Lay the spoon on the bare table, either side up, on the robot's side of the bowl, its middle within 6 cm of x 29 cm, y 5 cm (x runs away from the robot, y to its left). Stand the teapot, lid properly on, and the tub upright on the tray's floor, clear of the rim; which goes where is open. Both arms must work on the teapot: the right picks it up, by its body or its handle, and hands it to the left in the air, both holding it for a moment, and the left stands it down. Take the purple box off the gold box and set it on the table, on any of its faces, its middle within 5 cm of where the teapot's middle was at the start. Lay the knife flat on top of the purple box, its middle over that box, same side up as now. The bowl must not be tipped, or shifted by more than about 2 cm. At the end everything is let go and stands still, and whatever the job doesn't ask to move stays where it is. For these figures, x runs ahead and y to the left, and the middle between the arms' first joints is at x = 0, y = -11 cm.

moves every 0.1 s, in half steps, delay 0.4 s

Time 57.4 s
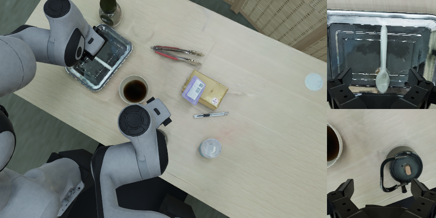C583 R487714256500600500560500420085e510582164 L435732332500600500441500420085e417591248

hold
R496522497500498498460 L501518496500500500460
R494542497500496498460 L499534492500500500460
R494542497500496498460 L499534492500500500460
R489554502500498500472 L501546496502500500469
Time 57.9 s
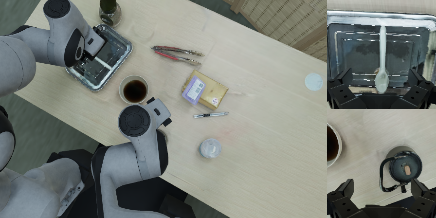C583 R487714256500600500560500420085e510582164 L435732331500600500441500420085e417591248

R487558506500500502486 L504554503502500500485
R486552510 L505552509502500500493
R486552510 L506554511
R488548512 L506552513
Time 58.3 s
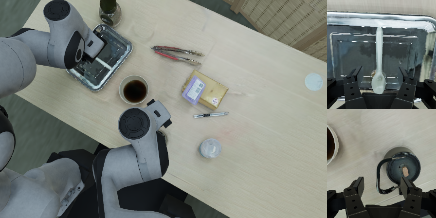C583 R488716254501600500562500421050e510582165 L435734329500600499441499420049e417591248

R490546512 L506548515
R490538512 L505540517
R492536511 L505538517
R492536511 L507536517
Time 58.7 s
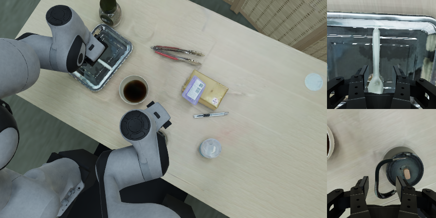C583 R488721254501600500563500422042e510582168 L434738328500600499440499420038e418592250

R492536511 L507538519
R494538511 L507540519
R494536511 L507538519
R494530511 L507534519
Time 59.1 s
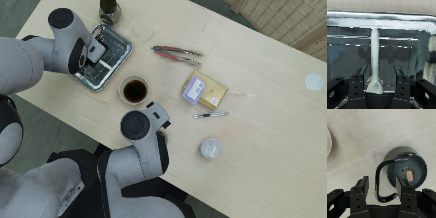C583 R488725254501600500563500422042e510583172 L434741328500600499440499420038e419594252

R496526511 L507528519
R496520511 L509524522
R496518513 L509524522
R496518513 L507522519
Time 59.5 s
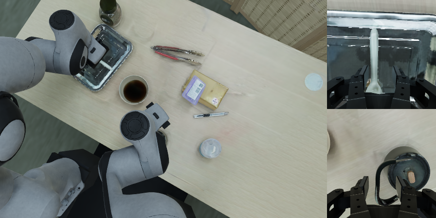C583 R487727254501600500563500423042e510584174 L434743327500600499440499420038e419594253

R496518511 L506520515
R498514510 L503512509
R498508510 L501504504
R498502510 L500496500
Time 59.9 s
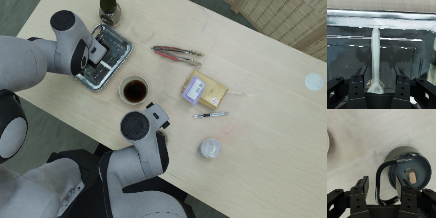C583 R487728254501600500563500422042e510584175 L435744328500600500441500420038e420595254

R499496508 L500492498
R497494504 L499490496
R498496500 L499492496
R501496496 L499492496
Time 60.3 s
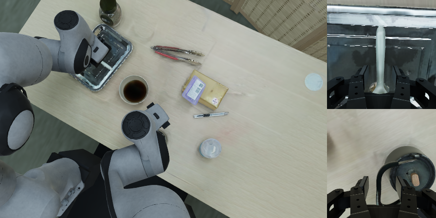C583 R487730255500600500562500421042e510585178 L435747330499600500440499420038e421598257

R501498494 L499492496
R501498494 L499492496
R501498494 L499492496
R501498494 L499492496
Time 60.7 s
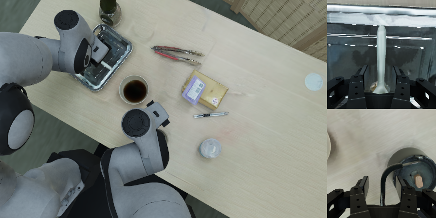C583 R487730256500600500561501421042e510585178 L435747331500600500441500420038e421598257

R501498494 L499494494
R501498494 L499496492
R501498494 L497498491
R501498496 L497500491
R499496496 L499500494
R498496498 L499500496
R498496498
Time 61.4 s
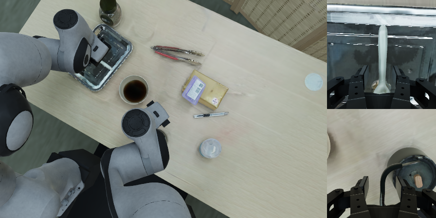C583 R487730256500600500562500421042e510585178 L435746331500600500441500420038e421597257

R500496498
R500496498
R500496498
R500496498500500500460 L500500500500500500462
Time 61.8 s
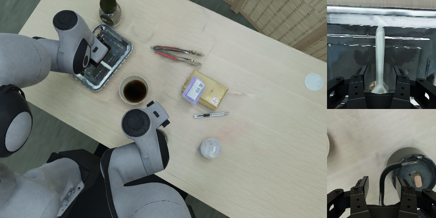C583 R487730256500600500562500421042e510585178 L435746330500600500441500420038e421597256

R500498498500500500460 L500500500500500500462
R500498498500500500460 L500500500500500500463
R500500498500500500473 L500500500500500500478
R500500498500500500487 L500500500500500500490
R500502498500500500493 L500500500500500500489
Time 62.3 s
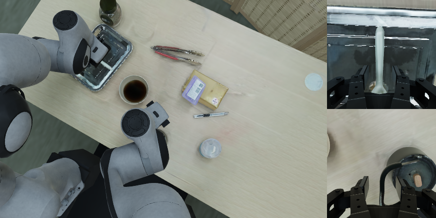C583 R487730256500600500562500421034e510585178 L435746330500600500441500420030e421597256

R500502500500500500493 L500500500500500500489
R500502500500500500493
hold
hold
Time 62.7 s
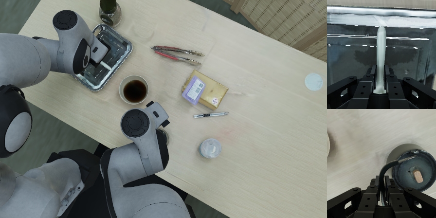C583 R487730256500600500562500421007e510585178 L435746330500600500441500420011e420597256

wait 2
R500484498504502503493 L500474500
R502468498507502505493 L500448500
R507454505511508508493 L507426485500504500490
R512444514514514511493 L512412467502506500490
R513442520514514511493 L512414453502508502490
R518446525517514509493 L515428434502512502490
R523454530515516509493 L518444420501512504490
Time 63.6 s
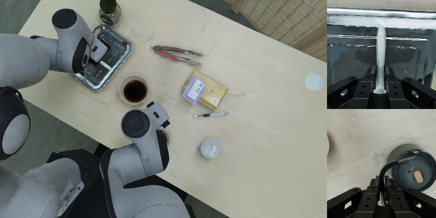C583 R487729255500600500561500420007e510584176 L436743330500600499441500420011e420595254

R527458533515516509493 L521454410503512505490
R524470528513514508493 L516470430503508505490
R523472530513514508493 L518476428503506505490
R523474532513516508493 L523478427503508505490
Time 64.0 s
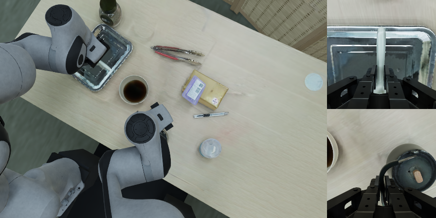C583 R488722257497600506554506416007e510583170 L439731324502600499437500422011e416589243

R527472535515518507493 L526480417503510505490
R523474530513516506493 L523482433503506505490
R523474530513518506493 L524484429504508503490
R523472530513520506493 L524486427504508503490
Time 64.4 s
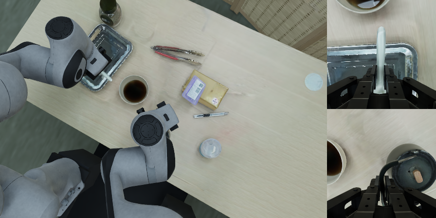C583 R491718259495599510547511412007e510582166 L442727313502600499433500426011e413585233

R525470535513524506493 L528488418504510503490
R521474530511520506493 L523490435504508503490
R521474530513520506493 L526494431506508503490
R523474532513520506493 L528498428506508503490
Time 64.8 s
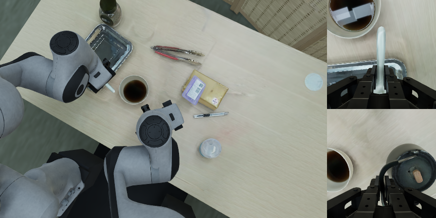C583 R494716263494599515540516410007e511582165 L445725302501600498429500430011e411582226

R527472535515522505493 L532504418506510503490
R521476530513518504493 L527502438506508501490
R523476530513520504493 L529510438508508501490
R525474531513520504493 L531518436508506499490
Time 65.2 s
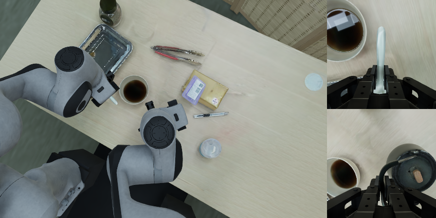C583 R496714266494598519532520407007e511582165 L449725290501600497425499434011e409581219

R529472533516522503493 L535526427506508499490
R526476529512518502493 L530520442506506499490
R528476529514518500493 L529534446504506499490
R525476531514518500493 L528544456505504497490
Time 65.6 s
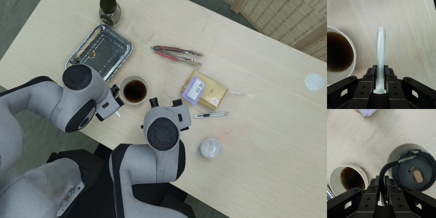C583 R498712269494597524523525406007e511582164 L452726280499600497421498438011e407581214

R525474533514518500493 L529554460505504497490
R522476528514516500493 L528558464
R523476530514516500493 L525562474
R523476532514516498493 L523560486498500500490
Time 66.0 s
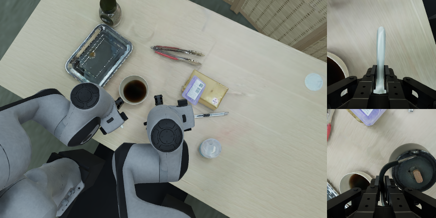C583 R501710272495596529514529405007e511582164 L455730270499600499418498443011e408581213

R523476532514516498493 L521556493
R521478530514514500493 L521550497
R516482525512510500493 L522540500
R514484525510508500493 L524536504
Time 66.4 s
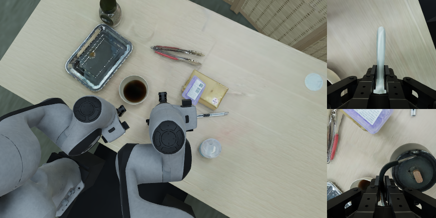C583 R504708275498594533506533406007e512582165 L456736265500600501416500445011e412581216

R512486522510506500493 L525534506
R512484524510506500493 L527534507
R514484525510508500493 L527536509
R512486522510506500493 L525534508
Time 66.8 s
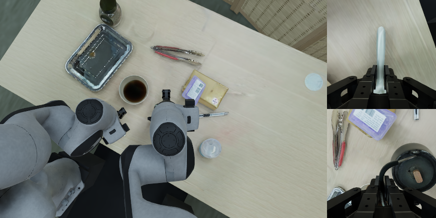C583 R506707277500593537500537407007e512582165 L456740264500600500416500445011e416582222

R509488522508504501493 L525530508
R507490519506502501493 L523526510
R505492517 L523522510
R505492517 L523520510
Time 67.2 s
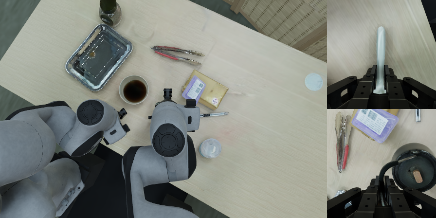C583 R508706278502592539498539408007e512582165 L456742263500600500416500445011e418583224

R505492517 L521518510
R504492515 L517518507
R502494512 L510518502
R498496510 L504514499
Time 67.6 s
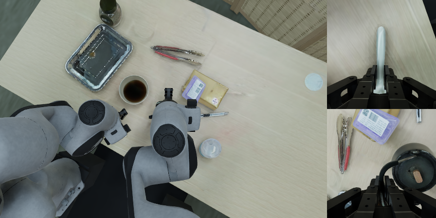C583 R508705279502592540497540408007e512582165 L456744263500600500416500445011e420584226

R499498508 L498508498
R497500508
R499500506 L496496499
R499502504 L496496499
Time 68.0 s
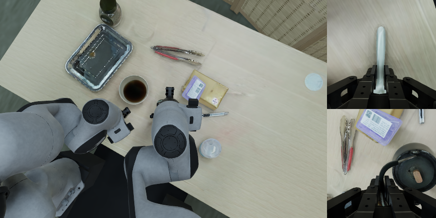C583 R509704280502591542496542409007e512582165 L459745265500600500417500445011e422585229

R500504502 L496496499
R500506502 L496496497
R500506500 L498496498
R500504500 L498496498
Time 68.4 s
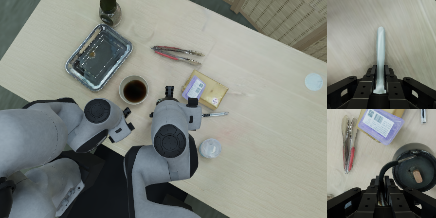C583 R509704280502591542496542410007e512582165 L459747265500600500417500445011e424586231

L498496498
L498496498
L498496498
L498496498
L496496497
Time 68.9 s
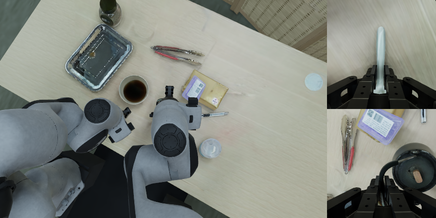C583 R509704281502591542496542409007e512582165 L459747265500600500417500445011e424586231

L496496497
L496496497
L498496498
L498496498
L498494498502500500534
L498494498502500500534
L498494500502500500534
L500494502500500500523
L502472502498498500510
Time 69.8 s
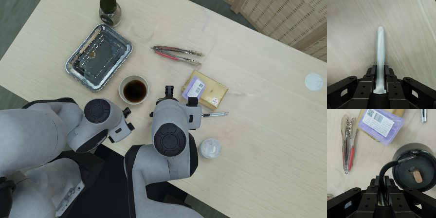C583 R508704281502591542496542409007e512582166 L459747264500600500417500445011e424586230

L502450502496496499500
L505430507484488499500
L510416512474480498500
L519416519465472494500
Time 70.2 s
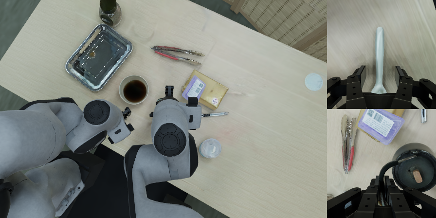C583 R508704281502591542496542409007e512582166 L459746264500600500417500445045e422585229

L530420525461468489500
L533432532460466487500
L533444532460466487500
L533452532460464487500
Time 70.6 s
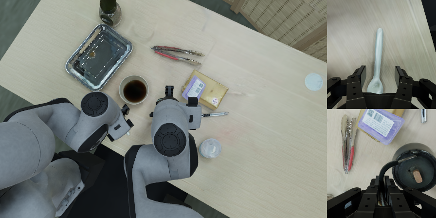C583 R508704281502591542496542409007e512582166 L458738264499600492422494438045e416582221

L535456532460464485500
L537460533460462483500
L539462533461462481500
L539468535461460481500
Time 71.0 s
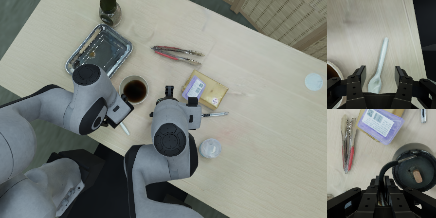C583 R509704281502591542496542409007e512582166 L461726266506596474434485427045e410581216

L540472537463460482500
L540476539463460482500
L542478540463458482500
L544478542465456480500
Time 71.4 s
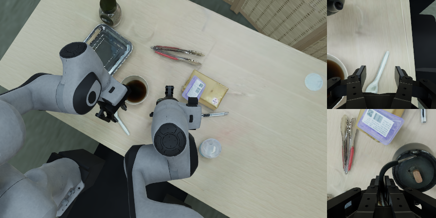C583 R509704281502591542496542409007e512582166 L465718268520589460448475418045e408581217

L543478544465456480500
L543478544467456478500
L545476546467456478500
L547476546469456477500
